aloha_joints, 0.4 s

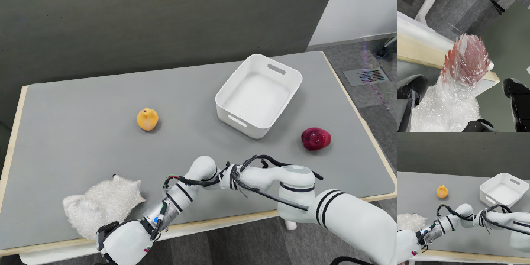R joints 44 -86 -155 44 -38 64 20, 225 458 61, 32 63 -71, -59 72 37, 93, tips 28 12 151, 27 136 163, 0 67 90, -19 65 80, -38 66 75. Camera 88 271 758, 47 -16 -87, -32 -95 0
[0.776, -1.505, -2.702, 0.763, -0.665, 1.124, 0.356, 1.00, 0.028, 0.012, 0.151, 0.027, 0.136, 0.163, 0.000, 0.067, 0.090, -0.019, 0.065, 0.080, -0.038, 0.066, 0.075]

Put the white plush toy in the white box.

[0.773, -1.520, -2.699, 0.725, -0.664, 1.138, 0.337, 0.56, 0.025, 0.026, 0.153, 0.023, 0.119, 0.164, 0.000, 0.067, 0.090, -0.019, 0.065, 0.080, -0.038, 0.066, 0.075]
